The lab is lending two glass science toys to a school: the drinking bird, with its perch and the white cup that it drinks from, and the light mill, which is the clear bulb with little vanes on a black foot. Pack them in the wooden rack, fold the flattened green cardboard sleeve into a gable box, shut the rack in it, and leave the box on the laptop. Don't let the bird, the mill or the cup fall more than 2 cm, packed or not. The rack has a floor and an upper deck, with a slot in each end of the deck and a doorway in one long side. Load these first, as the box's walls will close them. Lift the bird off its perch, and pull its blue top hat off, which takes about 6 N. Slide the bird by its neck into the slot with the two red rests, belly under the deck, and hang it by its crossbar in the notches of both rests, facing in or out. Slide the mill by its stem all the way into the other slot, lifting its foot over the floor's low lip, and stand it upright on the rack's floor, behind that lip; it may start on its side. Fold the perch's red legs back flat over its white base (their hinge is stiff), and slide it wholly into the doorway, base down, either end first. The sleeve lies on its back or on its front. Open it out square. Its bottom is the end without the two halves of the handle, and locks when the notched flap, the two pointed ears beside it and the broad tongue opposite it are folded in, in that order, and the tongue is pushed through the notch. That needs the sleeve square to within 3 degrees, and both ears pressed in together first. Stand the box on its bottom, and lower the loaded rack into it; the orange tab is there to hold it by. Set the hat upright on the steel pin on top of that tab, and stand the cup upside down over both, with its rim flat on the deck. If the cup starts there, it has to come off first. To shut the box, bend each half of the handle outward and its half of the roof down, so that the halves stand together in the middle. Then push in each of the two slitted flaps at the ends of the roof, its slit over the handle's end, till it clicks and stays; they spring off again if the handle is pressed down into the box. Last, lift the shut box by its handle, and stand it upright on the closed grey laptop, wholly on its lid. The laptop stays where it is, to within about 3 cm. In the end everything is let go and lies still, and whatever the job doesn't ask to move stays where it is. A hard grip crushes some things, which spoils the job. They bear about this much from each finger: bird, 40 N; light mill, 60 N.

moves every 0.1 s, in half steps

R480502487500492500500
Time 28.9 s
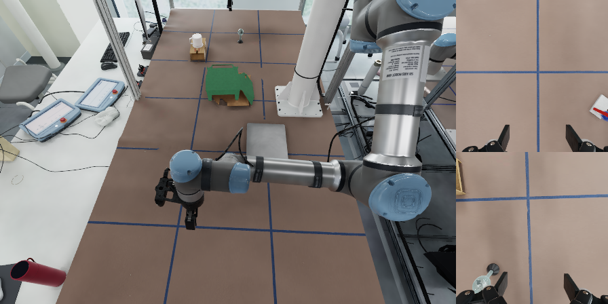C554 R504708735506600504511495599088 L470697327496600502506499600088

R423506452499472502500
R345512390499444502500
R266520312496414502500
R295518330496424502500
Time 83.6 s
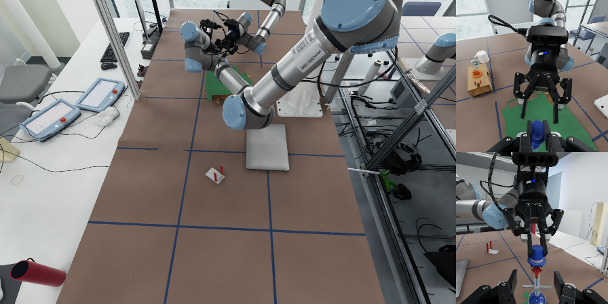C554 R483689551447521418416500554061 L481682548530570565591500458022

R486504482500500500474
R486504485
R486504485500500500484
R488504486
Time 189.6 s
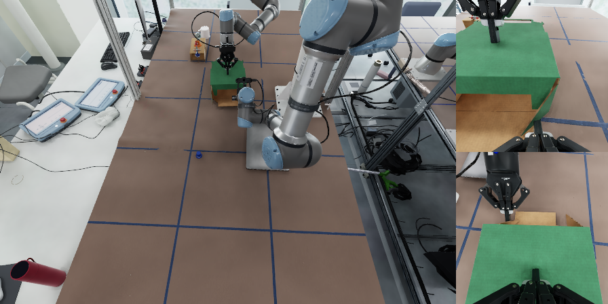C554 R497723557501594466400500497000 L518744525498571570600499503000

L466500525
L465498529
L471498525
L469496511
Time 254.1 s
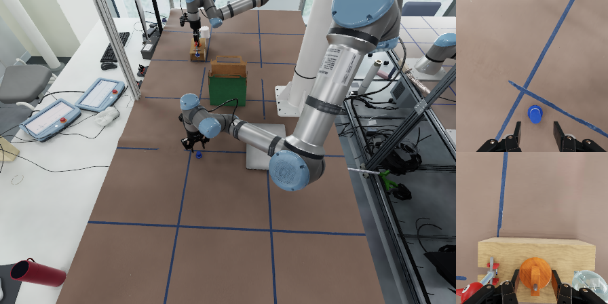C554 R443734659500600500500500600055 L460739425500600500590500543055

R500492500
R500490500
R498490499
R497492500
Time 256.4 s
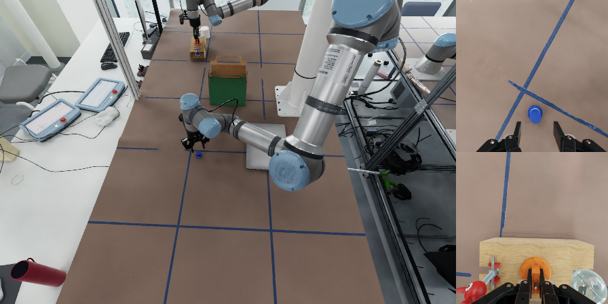C554 R443728658500600500500500600013 L460739425500600500590500543055

R500348503
R499328504
R512334474500484500490
R522344444500468500490
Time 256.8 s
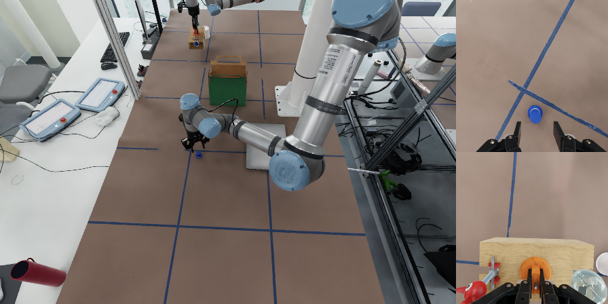C554 R443710658500600500498500600013 L460739425500600500590500543055

R533358420500454500490
R541368403500444500490
R545372394500438500490
R548374391500436500490
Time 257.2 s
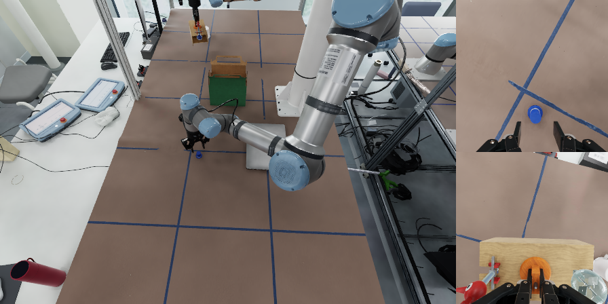C554 R448693647500600500477500597013 L460739425500600500590500543055

R550378388500434500490
R551380386500434500490
R551380386500432500490
R551380386500432500490
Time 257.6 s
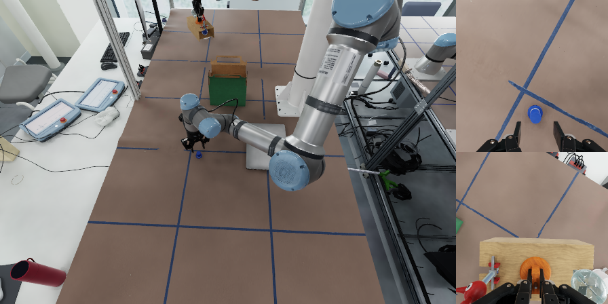C554 R454679634500600500451500587013 L460739425500600500590500543055

R551380386500432500490
R550380385500432500490
R550380385500434500490
R550380385500434500490
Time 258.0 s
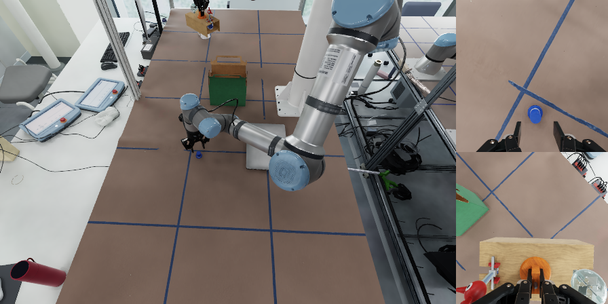C554 R460665620500600500429500570013 L460739425500600500590500543055

R539408412500450500490
R528436441500464500490
R515462466500480500490
R508480483500490500490
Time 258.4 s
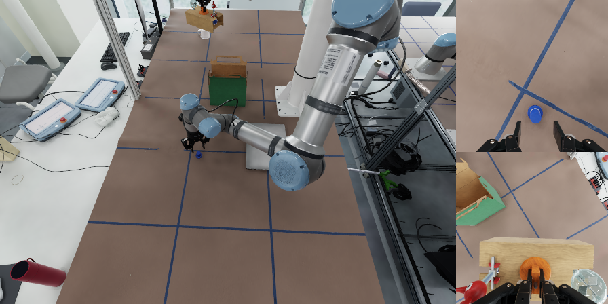C554 R463656611500600500418500557013 L460739425500600500590500543055

R503490492
R501496496
hold
hold
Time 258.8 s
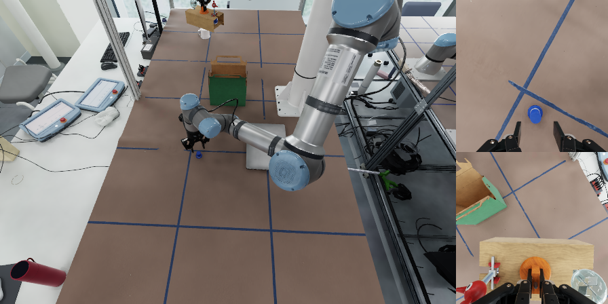C554 R464655610500600500417500556013 L460739425500600500590500543055

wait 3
R503506480500496500490
R515520421503484500490
R538536338504466498490
R571550248506448499490
R565542278504454498490
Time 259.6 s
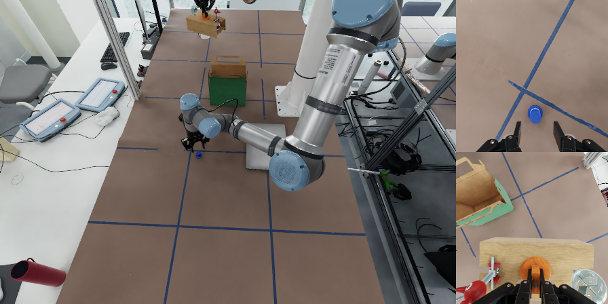C554 R467659594501600502411500546013 L460739425500600500590500543055

R600544227503446500490
R580530295500460500490
R613530255498452499490
R590520315497464500490
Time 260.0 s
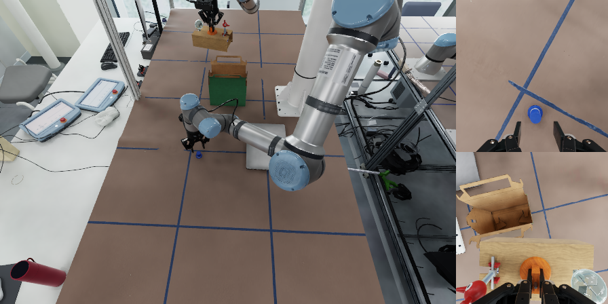C554 R478663566500600503404500528013 L460739425500600500590500543055

R619516284497458500490
R629510284494458501490
R620504310494462501490
R591500361496472499490
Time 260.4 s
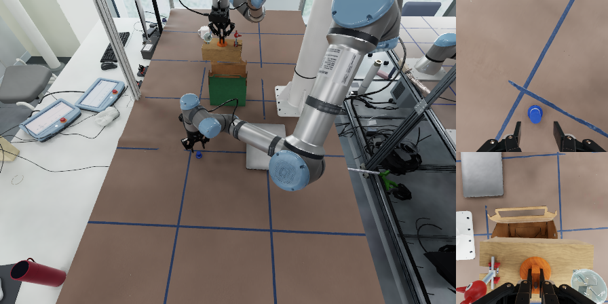C554 R492665542500600501401500511013 L460739425500600500590500543055

R558498414497482500490
R532498454497490500490
R516500479
R507500490
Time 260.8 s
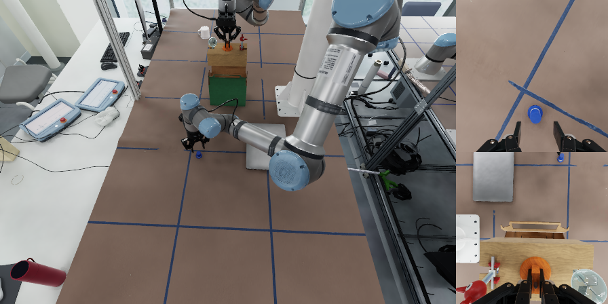C554 R497665534500600500400500506013 L460739425500600500590500543055

R504500495
hold
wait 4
R499512502
R499522502
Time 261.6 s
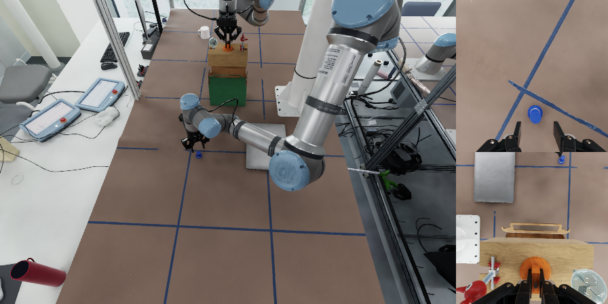C554 R498665533500600499400500505013 L460739425500600500590500543055

R499522502
R499522502
R499528502
R499534502
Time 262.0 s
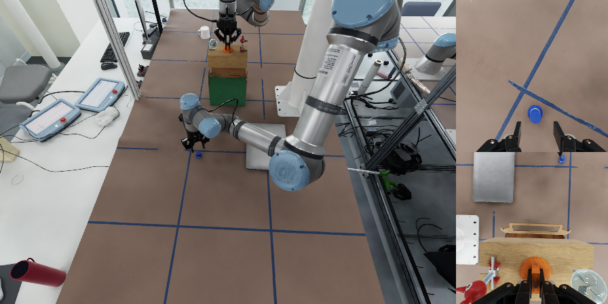C554 R497667533499600499400499505013 L460739425500600500590500543055

R500542503
R500548503
R500552503
R500554503
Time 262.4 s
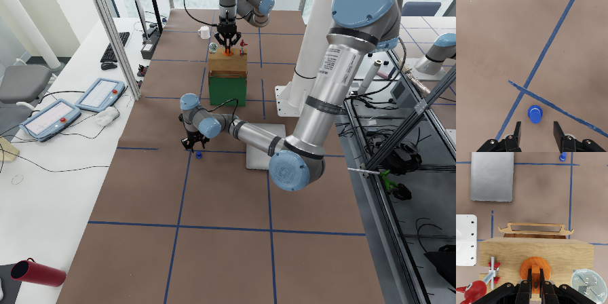C554 R497672533499600499400499505013 L460739425500600500590500543055

R500554503
R500554503
R500554503
R500554503
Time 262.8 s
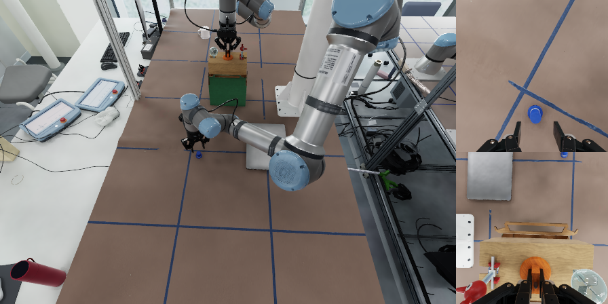C554 R497678533499600499400500505013 L460739425500600500590500543055

R499556502
R499556502
R499554502
R500554503
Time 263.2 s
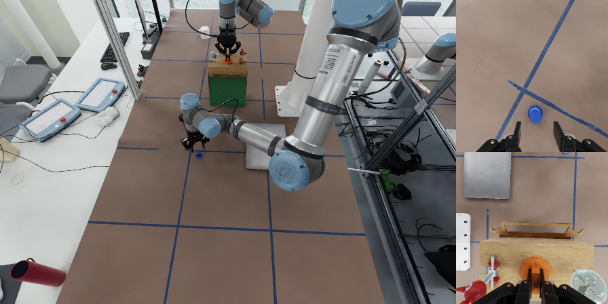C554 R497684533499600499400500505013 L460739425500600500590500543055

R500554503
R500554503
R500556503
R500554503
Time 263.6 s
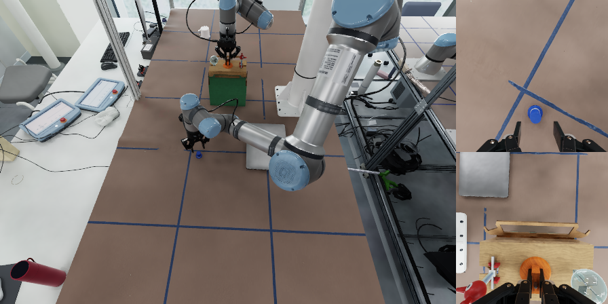C554 R497690533499600499400500505013 L460739425500600500590500543055

R500554503
R500554503
R500554503
R500554503
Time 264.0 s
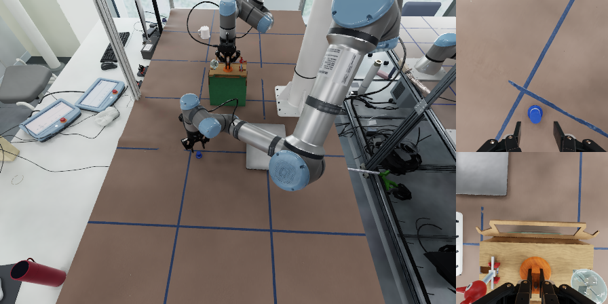C554 R497695533499600499400500505013 L460739425500600500590500543055

R500554503
R500554503
R499554504
R499554504
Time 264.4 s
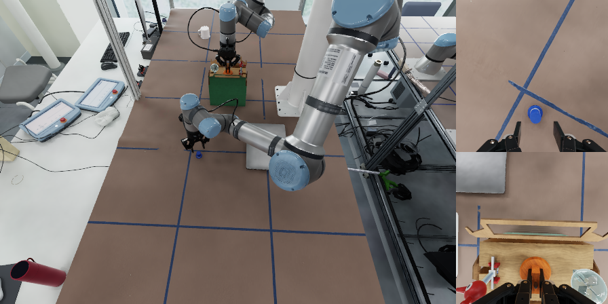C554 R497701533499600499400500505013 L460739425500600500590500543055

R501554506
R502554504
R502556504
R500556503
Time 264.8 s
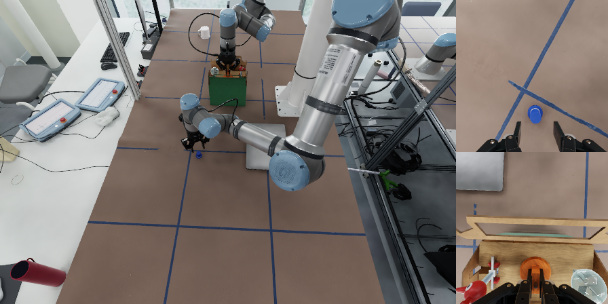C554 R497707533499600499400500505013 L460739425500600500590500543055

R500556503
R500556503
R500554503
R500554503
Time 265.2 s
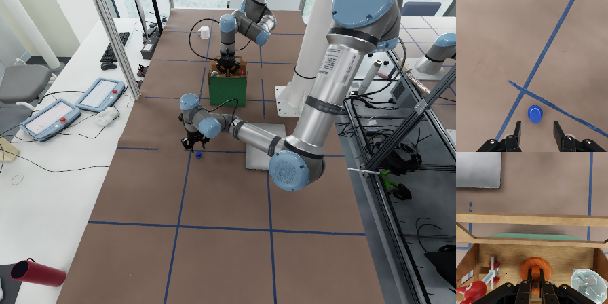C554 R497713533499600499400500505013 L460739425500600500590500543055

R502542504
R501540506
R501538506
R501538506
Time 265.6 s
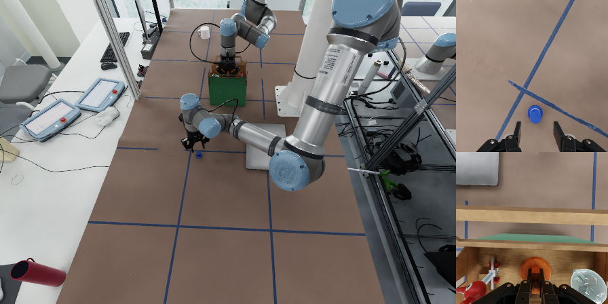C554 R497718533499600499400500505013 L460739425500600500590500543055

R500536503
R500536503
R500532503
R500530503
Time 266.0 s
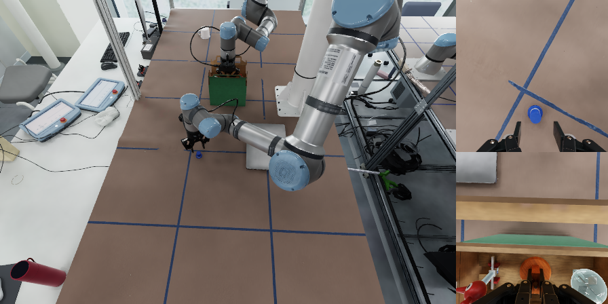C554 R497721533499600499400500505013 L460739425500600500590500543055

R502528504
R501526506
R501524506
R501522506
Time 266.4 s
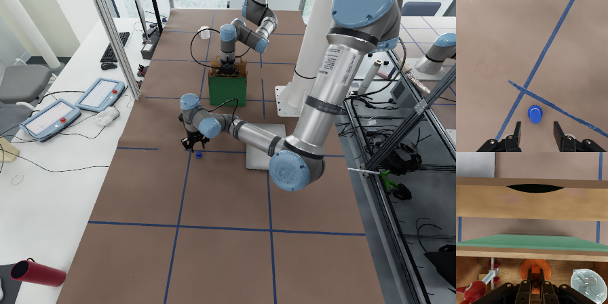C554 R497724533499600499400500505013 L460739425500600500590500543055

R500520503
R500520503
R500518503
R500518503
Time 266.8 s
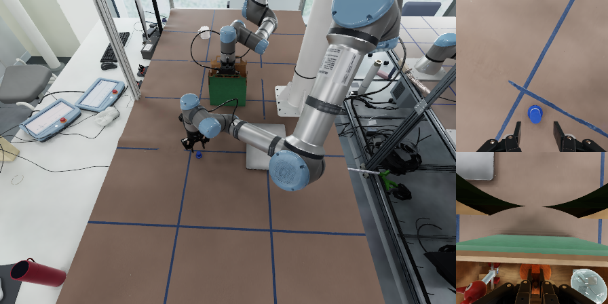C554 R497726533499600499400500505013 L460739425500600500590500543055

R501516506
R501514506
R501514506
R502514504
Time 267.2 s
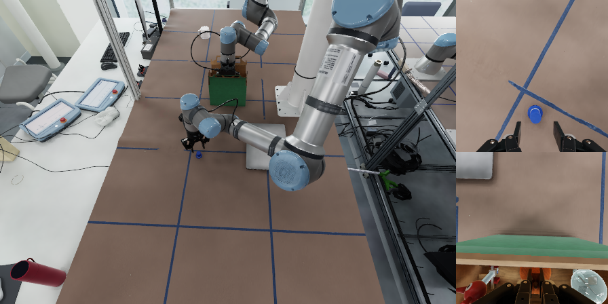C554 R497727533499600499400500505013 L460739425500600500590500543055

R502514504
R502514504
R502514504
R499514504
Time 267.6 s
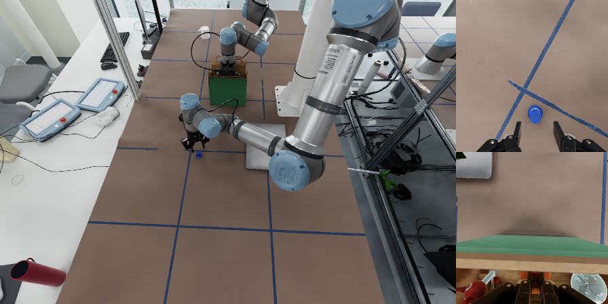C554 R497728533499600499400500505013 L460739425500600500590500543055

R499514504
R499512504
R501510506
R502508504
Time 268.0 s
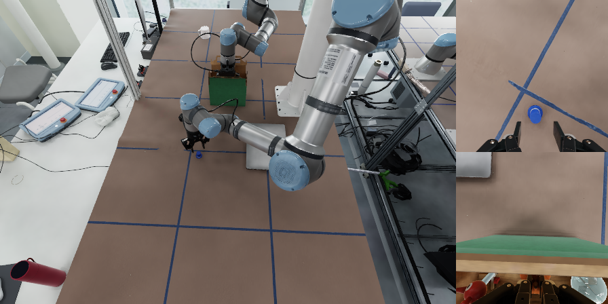C554 R497729533499600499400500505013 L460739425500600500590500543055

R502508504
R500506503
R500504503
hold
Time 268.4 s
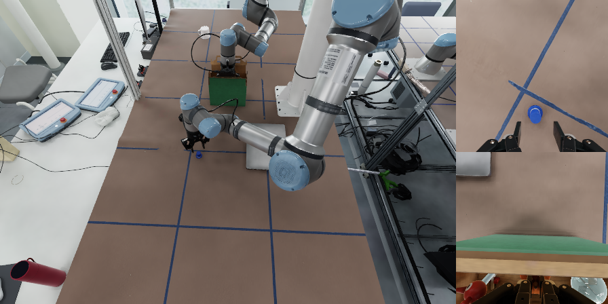C554 R497730533500600500400500505013 L460739425500600500590500543055

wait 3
R500502500
hold
R500506500
R500506500
R500508500
R500508500
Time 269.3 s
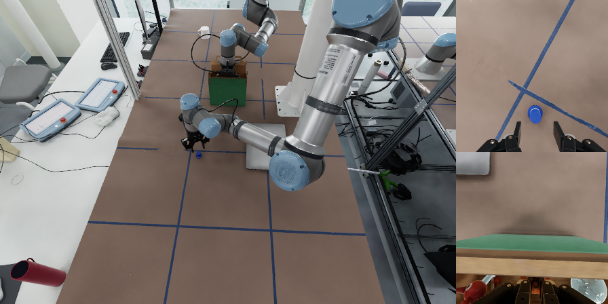C554 R497730533500600500400500505013 L460739425500600500590500543055

R500508500
R500508500
R500508497
R500508497
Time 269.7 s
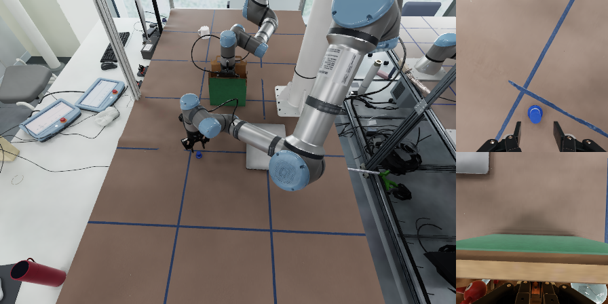C554 R497731533500600500400500505013 L460739425500600500590500543055

R500508497
R501508498
R500500500
R500500500
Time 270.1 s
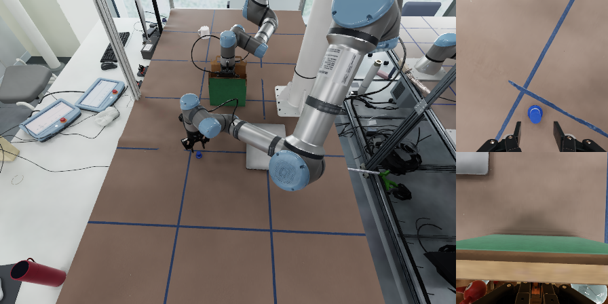C554 R497732533499600499400500505013 L460739425500600500590500543055

R502498501
R502496501
R502494501
R502492501
R500492500
R500494500
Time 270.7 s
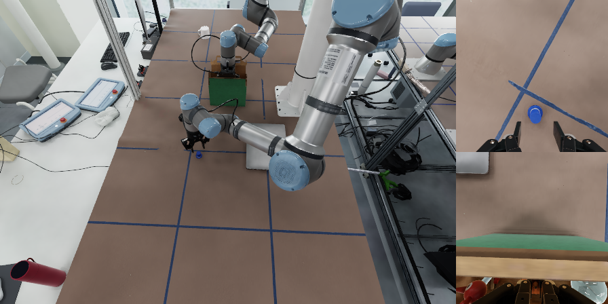C554 R498731533500600500400500505013 L460739425500600500590500543055

R498494499500500500519
R498496499500500500519
R498496499500500500519
R498496499499500502519
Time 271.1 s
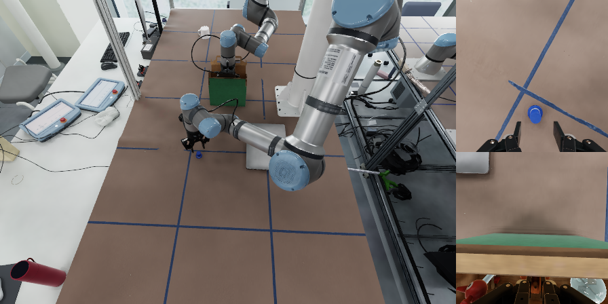C554 R498731533500600500400500505023 L460739425500600500590500543055

R500496497499500502516
hold
hold
hold
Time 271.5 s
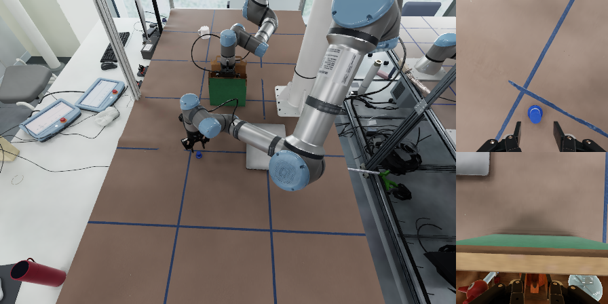C554 R497730533499600499400499505032 L460739425500600500590500543055

hold
R502504501
R502504501
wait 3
R499460502
R499416502
R500376500
R498344499
R498332499500500500510
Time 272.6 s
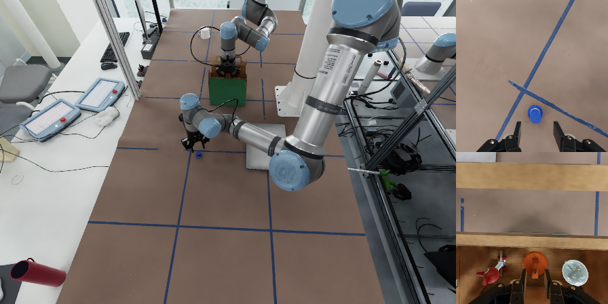C554 R498719533499600500400499505032 L460739425500600500590500543055

R500324500500500500510
R500322500500500500525
R500320500498500499525
R500320500498500499535
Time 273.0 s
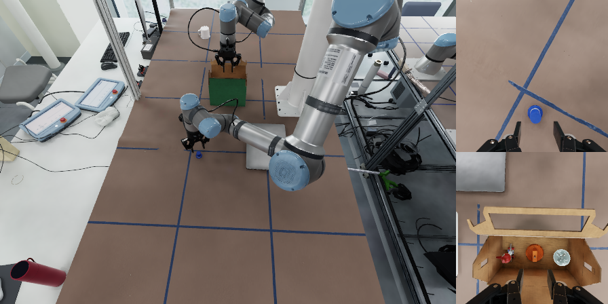C554 R498698533500600500400500505046 L460739425500600500590500543055

R500320500497500500530
R500320500499500502538
R500320500499500502531
R500362500499500502523
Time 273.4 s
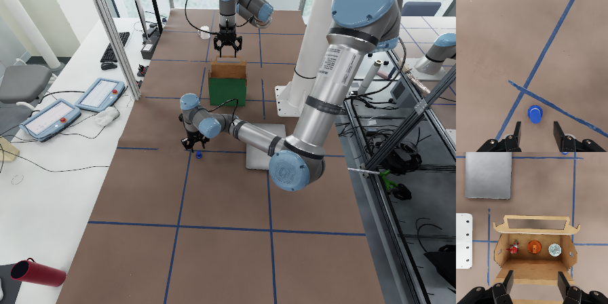C554 R498678533500600500400500506076 L460739425500600500590500543055

R500404500500500500516
R500442500500500500508
R500468500
R500482500
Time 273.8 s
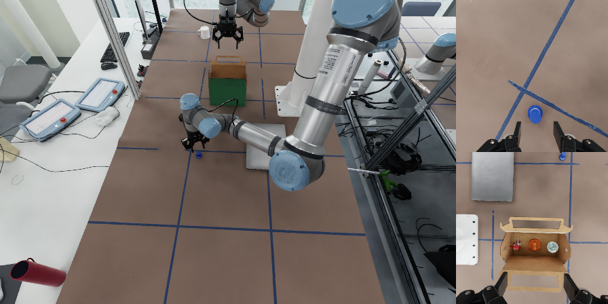C554 R498670533500600500400500506088 L460739425500600500590500543055

R498488499
R498492499
R498496499
hold
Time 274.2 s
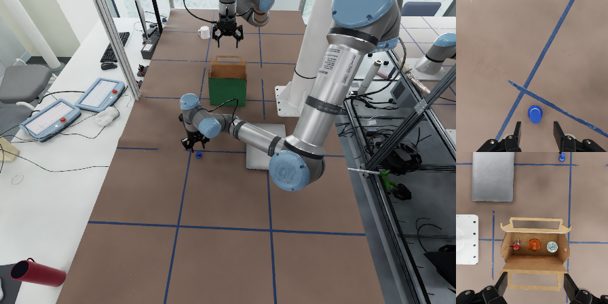C554 R498668533500600500400500506088 L460739425500600500590500543055

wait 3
R487512510
R451536538503506500500
R395574589506516499500
R329616659508526499500
